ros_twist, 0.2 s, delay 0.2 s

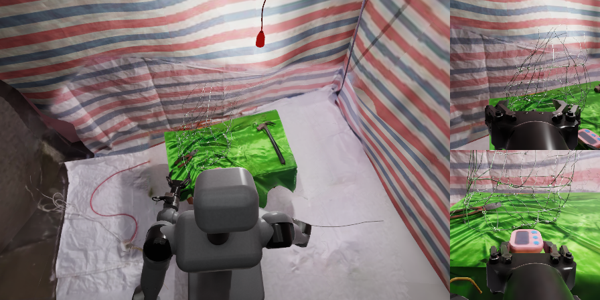R 448 -6 33, 86 23 -45, 24 -97 -3, 63. L 416 196 222, 95 -16 -27, -17 -99 0, 88. Camera -135 -31 1480, 46 -2 -89, -8 -100 -2

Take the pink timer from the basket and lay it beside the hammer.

right_twist: {linear: {x: 0.021, y: -0.104, z: 0.002}, angular: {x: -0.02, y: -0.08, z: -0.06}}
right_gripper: {position: 0.022}
left_twist: {linear: {x: 0.000, y: 0.000, z: 0.000}, angular: {x: 0.00, y: 0.00, z: 0.00}}
left_gripper: {position: 0.088}
